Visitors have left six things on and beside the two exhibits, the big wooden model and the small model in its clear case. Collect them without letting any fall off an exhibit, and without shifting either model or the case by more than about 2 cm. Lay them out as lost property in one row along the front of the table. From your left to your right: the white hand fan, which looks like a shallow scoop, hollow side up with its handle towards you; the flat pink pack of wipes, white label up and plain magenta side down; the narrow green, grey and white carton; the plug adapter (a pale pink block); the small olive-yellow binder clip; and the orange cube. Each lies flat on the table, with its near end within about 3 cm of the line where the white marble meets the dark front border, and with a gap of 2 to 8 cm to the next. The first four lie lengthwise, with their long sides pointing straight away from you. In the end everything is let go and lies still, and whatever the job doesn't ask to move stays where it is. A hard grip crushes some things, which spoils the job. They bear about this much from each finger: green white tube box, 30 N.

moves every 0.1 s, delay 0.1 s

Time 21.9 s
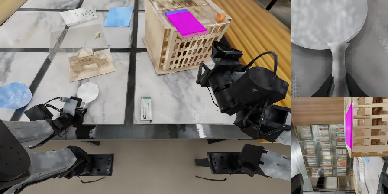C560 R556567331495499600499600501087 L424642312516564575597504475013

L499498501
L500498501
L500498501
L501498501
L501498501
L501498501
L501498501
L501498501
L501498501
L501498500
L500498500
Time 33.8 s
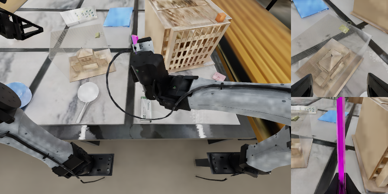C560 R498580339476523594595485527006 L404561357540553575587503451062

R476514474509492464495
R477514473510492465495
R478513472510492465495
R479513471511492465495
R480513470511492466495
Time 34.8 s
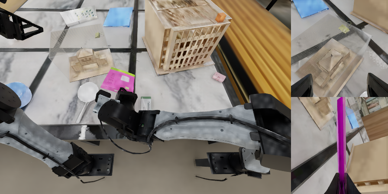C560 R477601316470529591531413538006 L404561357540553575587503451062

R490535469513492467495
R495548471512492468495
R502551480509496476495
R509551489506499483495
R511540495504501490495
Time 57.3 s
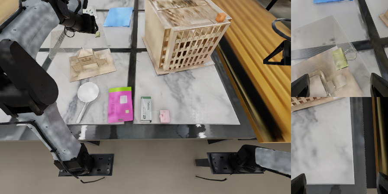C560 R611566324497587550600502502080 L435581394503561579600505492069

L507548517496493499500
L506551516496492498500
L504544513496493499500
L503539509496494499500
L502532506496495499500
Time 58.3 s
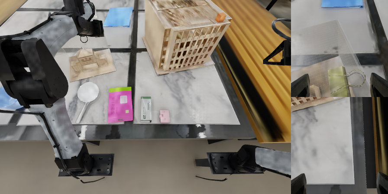C560 R611566324497587550600502502080 L436592403495559581600503503069

L488508511498503500500
L485508512498502500500
L485509511498503500500
L486509510498503500500
L486509508498504500500
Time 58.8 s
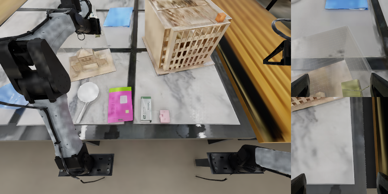C560 R611566324497587550600502502080 L431592408494559581600504505069

L485509507499503500500
L486509505499503500500
L488509503498504500500
L492509502498504500500
L495509502498504499500
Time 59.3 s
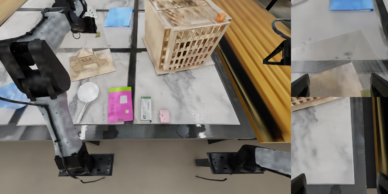C560 R611566324497587550600502502080 L425592410494559581600504505069

L502504495499506499500
L507498489500509500500
L507497478501517500500
L505492467503524500500
L502484461506529500500
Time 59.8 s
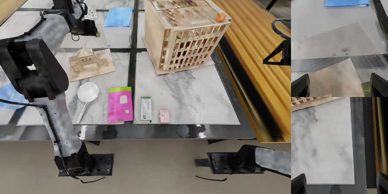C560 R611566324497587550600502502080 L425595406503560580600503494069

L502482458508533500500
L508486462507532500500
L513492466506530499500
L516496477504522499500
L516498485502515499500
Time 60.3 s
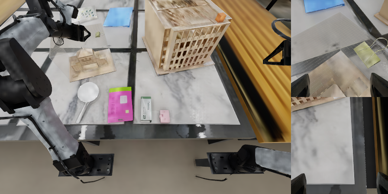C560 R611566324497587550600502502080 L423591396525555580595503468069

L513497489502509499500
L509497491501506499500
L508498491501505499500
L507497492501505499500
L507497492501504499500
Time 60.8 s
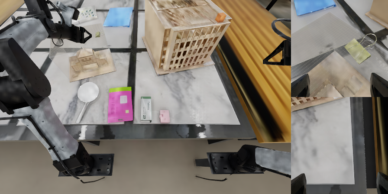C560 R611566324497587550600502502080 L424591395530554578592504462069

L507497492501504499500
L507497492501504499500
L507497492501504499500
L507497492501504499500
L507497492501504499500
L505496493501503499500
L503495495
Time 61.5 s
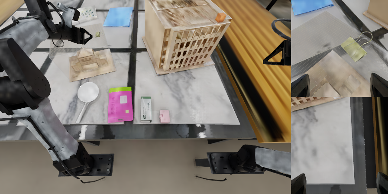C560 R611566324497587550600502502080 L426591393533554578591503460069

L501496497
L500498499
L500500499
hold
L506499501500495500500
L512498503499490500500
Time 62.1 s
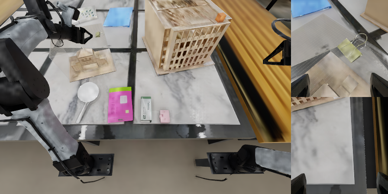C560 R611566324497587550600502502080 L426590393533553578591503459069

L517498503497483499500
L522498504496477498500
L522500504495471496500
L520502504494465495500
L518506507493461494500
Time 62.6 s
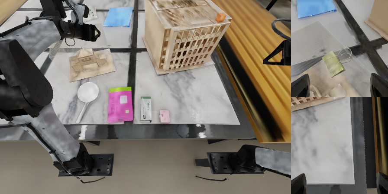C560 R611566324497587550600502502080 L438588394520553582597502475069

L516508510494459494500
L513508510495458495500
L511506512497457496500
L508507514499460497500
L505513512499463497500
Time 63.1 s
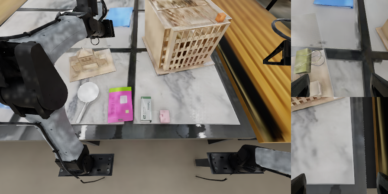C560 R611566324497587550600502502080 L452588396492559581599496513069

L496516514499470499500
L490514518500476500500
L486512519501483500500
L484513518501489501500
L486513514500492501500
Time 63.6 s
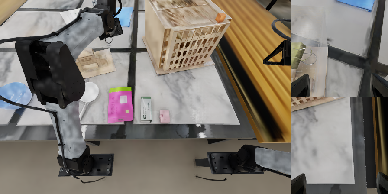C560 R611566324497587550600502502080 L455591401474560575592493538069

L486513513499494502500
L487511511499494502500
L488511508499494502500
L490511506499495502500
L490511506499495502500
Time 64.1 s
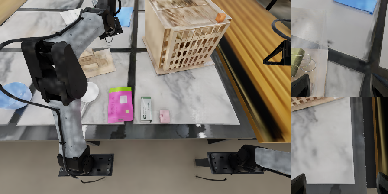C560 R611566324497587550600502502080 L454592403473560575592493538069

L490511505499495502500
L490511505499495502500
L490512505499495502500
L490511505499495502500
L490512505498495502500
L490512505498495502500
L490511506499495502500
L490510506499495502500
L490511506499495502500
L487514507499493503500
L483517509498492503500
L481520509498491504500
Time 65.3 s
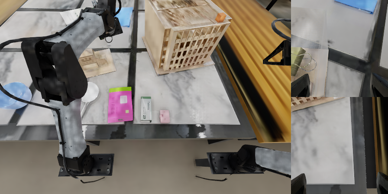C560 R611566324497587550600502502080 L454592403473560575592493539069

L480520509498491504500
L482517507499492503500
L485513507499492503500
L484511506499492502500
L482511506499492502500
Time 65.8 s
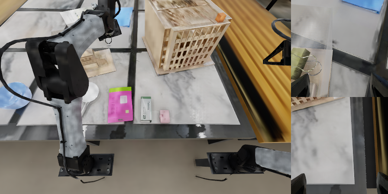C560 R610566324497587550600502502080 L451595404470561573591495542069

L478512506499492502500
L474512506499491503500
L471512506499491503500
L470512506499491502500
L469511507500491502500
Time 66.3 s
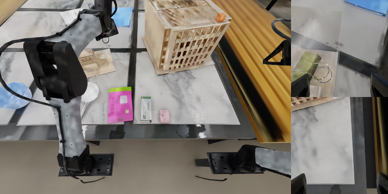C560 R610566324497587550600502502080 L446595404467561572589495545069

L470511507500491502500
L472512509500491502500
L474512510500492502500
L476512511500492502500
L478511510500492502500
